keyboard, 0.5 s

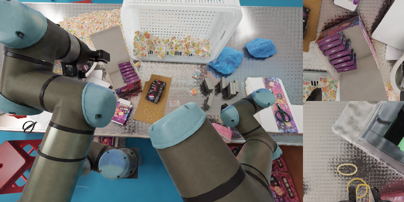R 412 797 206, -1 100 0, 47 0 -88, 19. L -226 435 342, 0 89 46, -100 0 0, 88. Camera 852, -1 93 37, 100 2 0

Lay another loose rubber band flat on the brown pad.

R> a21 r2 w1
